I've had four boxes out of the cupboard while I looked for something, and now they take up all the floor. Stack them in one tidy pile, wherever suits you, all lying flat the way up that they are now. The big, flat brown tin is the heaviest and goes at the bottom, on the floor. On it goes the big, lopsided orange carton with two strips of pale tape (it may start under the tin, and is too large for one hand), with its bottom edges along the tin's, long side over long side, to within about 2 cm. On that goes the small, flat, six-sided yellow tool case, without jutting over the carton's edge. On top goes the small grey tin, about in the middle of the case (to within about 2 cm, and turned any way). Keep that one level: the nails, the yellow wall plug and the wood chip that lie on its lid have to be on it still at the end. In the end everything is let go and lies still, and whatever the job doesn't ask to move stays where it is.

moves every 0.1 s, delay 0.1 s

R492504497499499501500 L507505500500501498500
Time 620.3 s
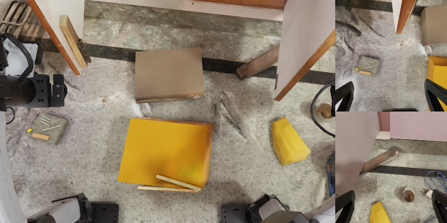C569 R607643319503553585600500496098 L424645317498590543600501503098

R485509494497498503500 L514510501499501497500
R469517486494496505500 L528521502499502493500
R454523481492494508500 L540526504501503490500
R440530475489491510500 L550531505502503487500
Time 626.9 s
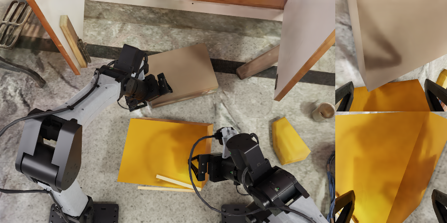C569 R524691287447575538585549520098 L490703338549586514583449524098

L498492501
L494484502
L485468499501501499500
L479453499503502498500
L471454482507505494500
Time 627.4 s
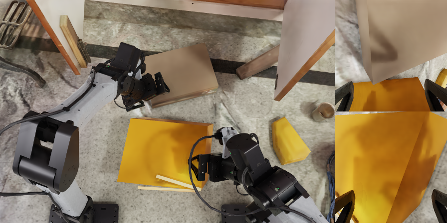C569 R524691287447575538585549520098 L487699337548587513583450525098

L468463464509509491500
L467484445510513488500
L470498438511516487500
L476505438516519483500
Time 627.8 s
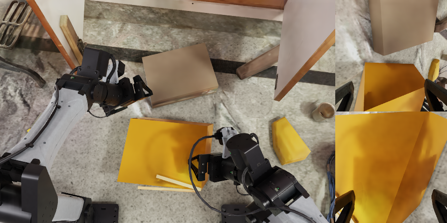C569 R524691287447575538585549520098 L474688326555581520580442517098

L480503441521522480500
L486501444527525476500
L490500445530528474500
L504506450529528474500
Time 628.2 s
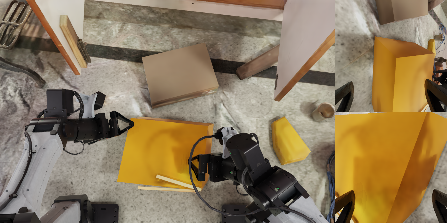C569 R524691287447575538585549520098 L463693306570568524570429497098

L516510455528527475500
L527509471522521481500
L527505488517513486500
L519497501513506491500
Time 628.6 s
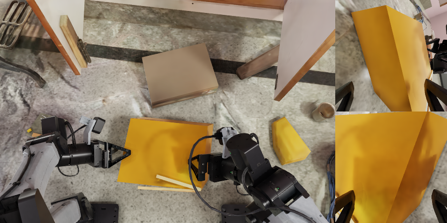C569 R524691287447575538585549520098 L465699294584550518553420472098

L511493507510502493500
L505492508506500494500
L504494504502500494500
L504495501500501494500
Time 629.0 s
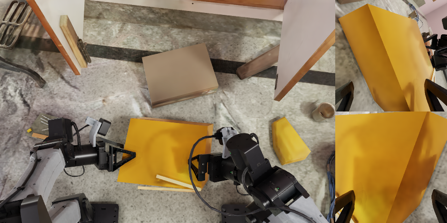C569 R524691287447575538585549520098 L469700294587546519550423460098

L504495500500501494500
L503497499499501495500
L502498500500500497500
hold
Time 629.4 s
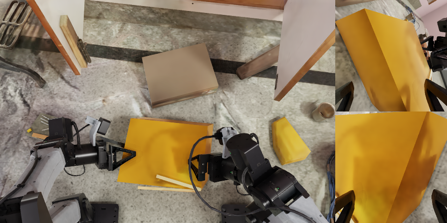C569 R524691287447575538585549520098 L470699294589542519546421460098

hold
hold
hold
R495500502 L507503498
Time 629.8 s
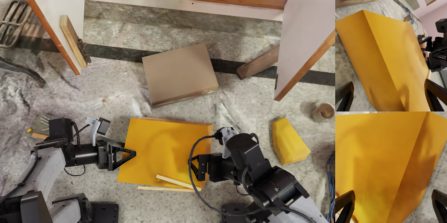C569 R524691287447575538585549520098 L470699295589541519545421459098

R490501504 L514506498
R486500505 L518508498
R483498507 L516507504
R484495508503501502500 L511505509501497502500
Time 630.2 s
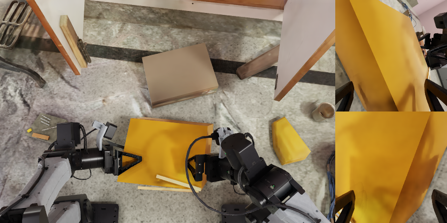C569 R522693287448577536585548520098 L475701291590540516543419460098

R485492508504502502500 L507504512502496502500
R485488509504501504500 L506499511503497501495
R484486509505500506500 L506496507503499499495
R479479510506498510500 L507489503503501495494
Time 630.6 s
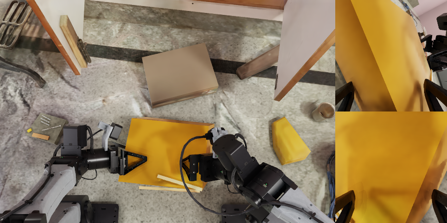C569 R519694287448577536585548519098 L478702291590540516543418462095

R473472509507495515500 L508483500504504491494
R465464508509491519500 L511476494504507487494
R456455507510487524500 L514469489505511483494
R452448507512486527500 L516465486505513481494
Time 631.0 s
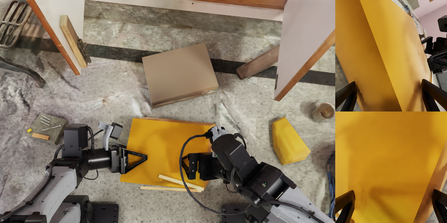C569 R518693288449577537586548518098 L478703292590540518544418464089

R447441508514484530500 L517461483505515478495
R445435510516484532500 L517459482506517477495
R443429512518484533500 L518457480506518476507
R444420512518484533500 L517448479506519477500
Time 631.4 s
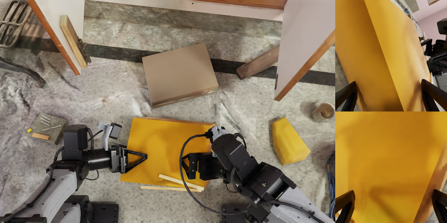C569 R519693288449577538586548518098 L478703292590539520543417465088

R444412511517484533500 L517439479506519477500
R444400510517484533500 L517426478506520478500
R444390510517483533500 L518417479506520478500
R444384509518483533500 L518412479506520478500
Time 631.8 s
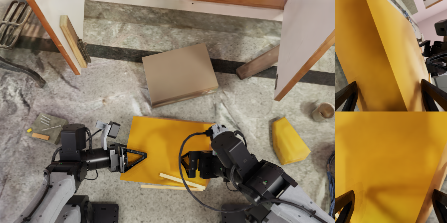C569 R519690289450578538587547516099 L478698293590538521543417466087

R445385507517482533500 L517413476505520478500
R447393511516479531500 L519418478504521479500
R448399515515477530500 L520422482503521480500
R451414524514474529500 L522433491504520481500
